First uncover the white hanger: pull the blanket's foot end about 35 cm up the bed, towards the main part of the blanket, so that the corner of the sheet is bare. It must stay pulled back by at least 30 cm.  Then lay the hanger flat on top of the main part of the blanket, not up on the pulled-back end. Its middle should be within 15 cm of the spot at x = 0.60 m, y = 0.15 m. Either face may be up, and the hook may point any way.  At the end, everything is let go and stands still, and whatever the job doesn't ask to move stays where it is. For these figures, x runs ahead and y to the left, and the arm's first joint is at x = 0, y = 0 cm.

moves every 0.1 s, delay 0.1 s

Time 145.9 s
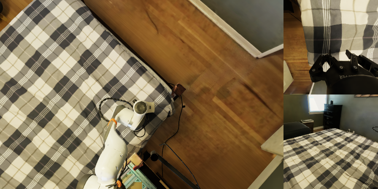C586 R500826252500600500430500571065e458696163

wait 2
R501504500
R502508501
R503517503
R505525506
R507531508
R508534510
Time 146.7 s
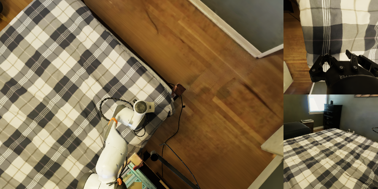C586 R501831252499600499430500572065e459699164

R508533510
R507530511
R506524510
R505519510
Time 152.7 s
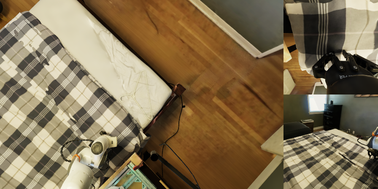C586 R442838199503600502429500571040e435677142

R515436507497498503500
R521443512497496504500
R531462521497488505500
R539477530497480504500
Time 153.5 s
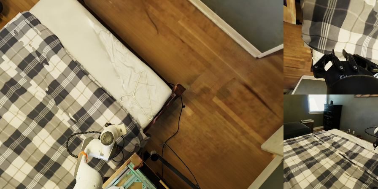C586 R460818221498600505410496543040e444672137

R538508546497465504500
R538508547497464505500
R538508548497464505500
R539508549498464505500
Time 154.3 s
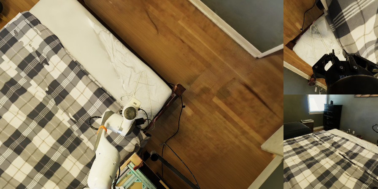C586 R482821251491600503404492472040e457690157

R532551535497469504500
R528560529497473503500
R521562519497481502500
R515560512497487501500
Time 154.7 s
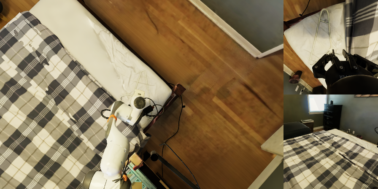C586 R489837261487599500416489447040e464705167

R511552506497493501500
R509544503497495500500
R509534502498497500500
R509527501
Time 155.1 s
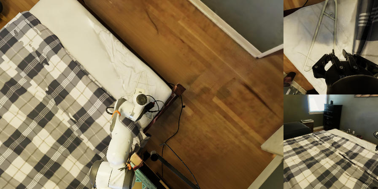C586 R490852263486599498419488443040e467718172

R509518500
R509512499
R508506498
R508502497
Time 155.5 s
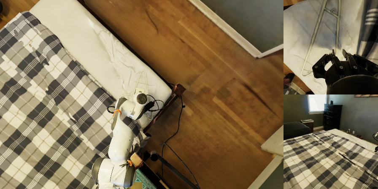C586 R490857264486599498419488443040e468724173

R508500496
R508499495
R507499495
R504499496
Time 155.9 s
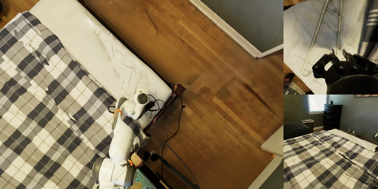C586 R492857264487599498419488442040e468724173

R501499497
R498499497
R497499498
R498499498
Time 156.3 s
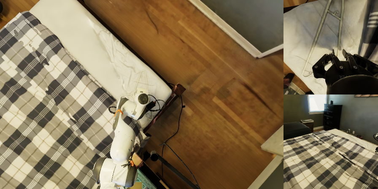C586 R493857263487599498420488442040e469724173

R499499497
R499499497
R500499498
R500499498
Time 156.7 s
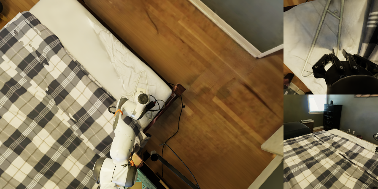C586 R492858263487599497420487442040e469724173

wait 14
R499501499
R498503499
R498505500
R498506500
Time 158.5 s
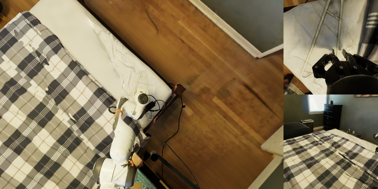C586 R492858262486599497420487442040e469724173

R499507501500500499500
R499508501
R500509502501500498500
R500511503
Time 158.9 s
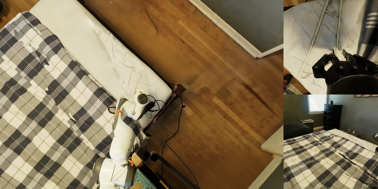C586 R491858262487599496420487441040e468724173

R500512503
R501513504
R502514505502501498500
R503514506502501498500
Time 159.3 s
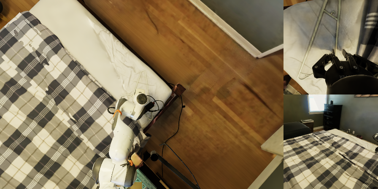C586 R490859261487599495420486441040e468724173

R503515507502501498500
R503515508502501497500
R503516509503501497500
R503516510503501497500
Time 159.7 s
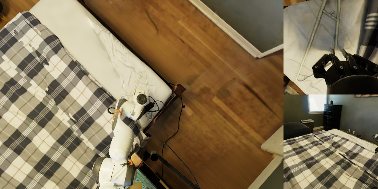C586 R490861260487599494420486441040e468725173

R503516510503501498500
R503518509503501498500
R503518509503501498460
R503517509503501498460
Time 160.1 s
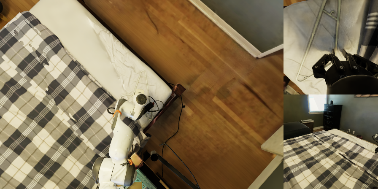C586 R490861260487599495420487441036e468725173

R502517508502501498464
R500518507502501499474
R499518506501501499484
R498517505501501500493
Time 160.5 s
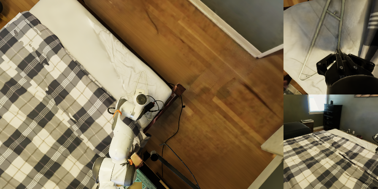C586 R492861261488599496420488441007e468725173

R497517505501501500493
R500500500500500500493
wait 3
R500496500
R500492501
R500480502
R500469504
R500450506
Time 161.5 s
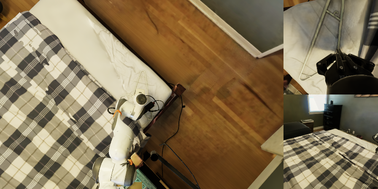C586 R492859262489599497420489441007e468723173

R501436505
R501421504
R501412503
R494412498
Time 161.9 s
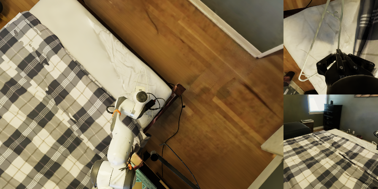C586 R492840266488599497420489441007e467714170

R487415493
R473430483
R462443474
R448462462499498499494
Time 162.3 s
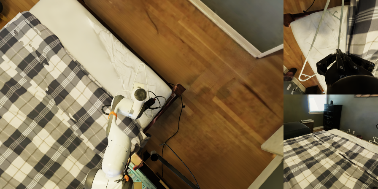C586 R487818266488599497420489441006e463701164

R438476453499497499494
R431488448500495498494
R428495446502495498494
R427499445503494498494
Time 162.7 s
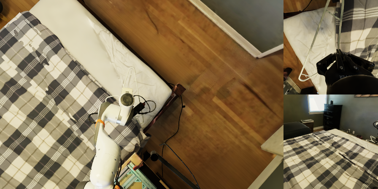C586 R467814254489599494423488437006e455689157

R427499444503493498494
R428498445503493498494
R429497447504493498494
R429496449504493498494
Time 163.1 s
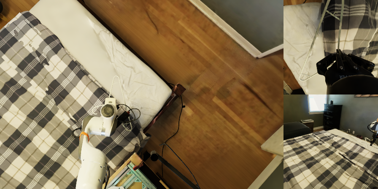C586 R444817238491599493428489431006e447680149

R429496451504493498494
R430496452504493498494
R430497454504493498494
R430497455505493498494
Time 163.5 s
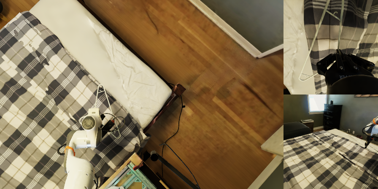C586 R421819222494600493434491426006e440675142

R430497456505493499494
R429498457504493499494
R429498458504493499494
R429498460504493499494
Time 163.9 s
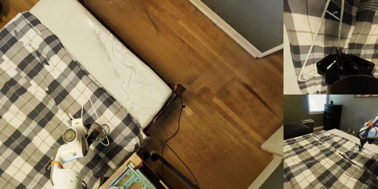C586 R399821207497600493441493420006e433673136

R428498461504493500494
R427499461504494500494
R427499462504494500494
R426501462504494500494
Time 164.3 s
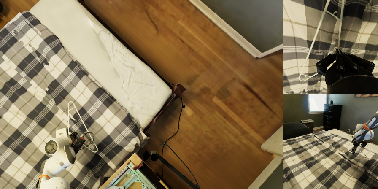C586 R377823192500600494447495415006e426673132

R424504463503495500494
R422511465503496501494
R420516468502497501494
R420526470
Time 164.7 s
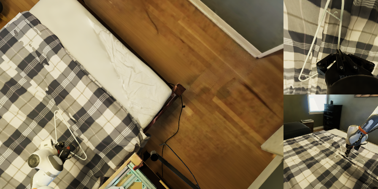C586 R357824176501600496453497412006e417675128

R421533472
R426542476
R431547480
R440550486
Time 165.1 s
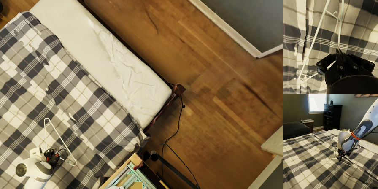C586 R338833164502600496454497411006e406683128

R446550491502502502494
R454547496502502502494
R460543500502502502494
R467536503502501502494
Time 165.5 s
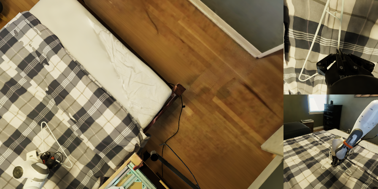C586 R327847157502600496454497412006e395694129

R472530506502501502494
R477522508502501502494
R480516509502501502494
R483509509502501502494
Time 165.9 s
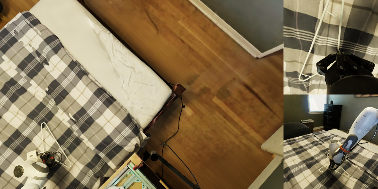C586 R322854156502600495454497411006e391700130

R486505510502501502494
R488502509502502502494
R489501509502502502494
R490501509502501502494
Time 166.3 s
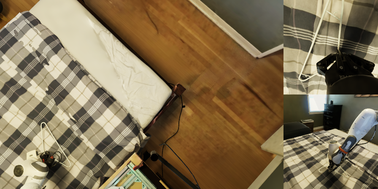C586 R321855156502600495453497412006e390702130

R490502508
R491502507
R494502504
R497502502
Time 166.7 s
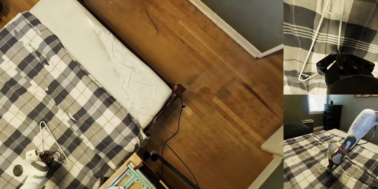C586 R319855158500600497453497412006e389703130

hold
hold
hold
hold
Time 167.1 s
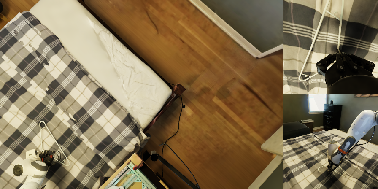C586 R319856158500600497453498412006e389704130

hold
R500502500
R500504500
R500507500
R499509501
R499511501
R498511501
R498511501
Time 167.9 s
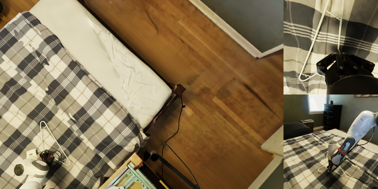C586 R319858158500600497453498412006e388705130

R498511501
R498511501
R498511501
R498510501
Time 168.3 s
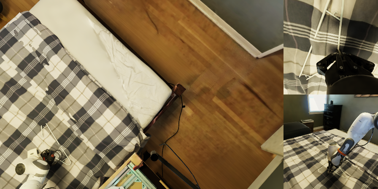C586 R319861159500600497453497412006e387707131

R498510501
R498512500
R499514500
R500500500
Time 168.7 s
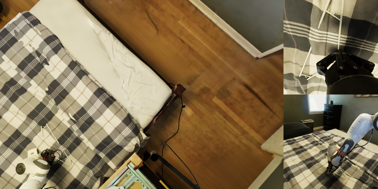C586 R318861159500600497453498412006e387708131

hold
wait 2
R501500500500500500529
R501500500500500500529
R501500500500500500527
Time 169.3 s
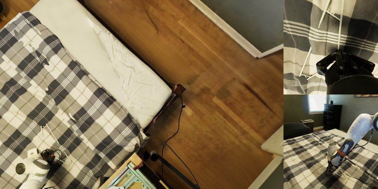C586 R318861159499600498453498412017e387708131

R501500500500500500518
R500500499500500500508
hold
hold
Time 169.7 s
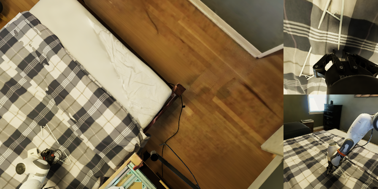C586 R318861159499600498453498412035e387708131

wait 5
R501495500
R501490500
R501474500
R501459500
R504440500500500500518
R509427499499500498518
R515422499498500498528
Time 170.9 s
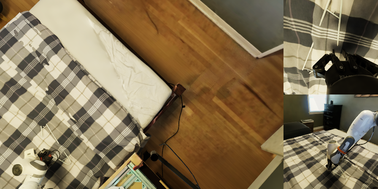C586 R315851161498600499453498412047e390701129

R518422499498500498518
R520433498498500498514
R521444497497500498505
R519460495497500498500
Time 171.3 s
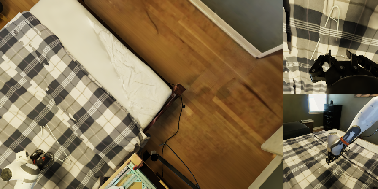C586 R317831163498600501453500412070e397690126

R516472494497500499500
R513483493496499499500
R511489493496499499500
R509492493496499499500
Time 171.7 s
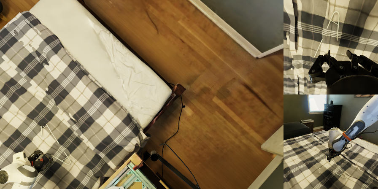C586 R319826163499600501452500412070e401685124

R508493493496499500500
R507493493496499500500
R506493493496499500500
R506493494497499500500
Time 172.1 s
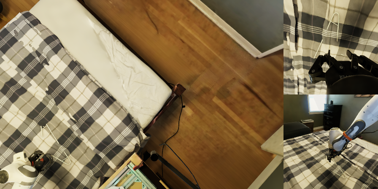C586 R320825163499600499452499412070e401685125

R504494496
R502496497
R501499498
hold
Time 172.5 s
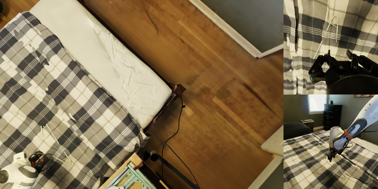C586 R321823162499600497453497412070e403683125

R499502500
R499502501
R498502501
R498501501
R498501501
R498501501
R498501501
R498501501
R498501501
R498501501
R498501501
R498501501
R498501501
R498501501
R498501501
R498502501
R499502501
R499502501
hold
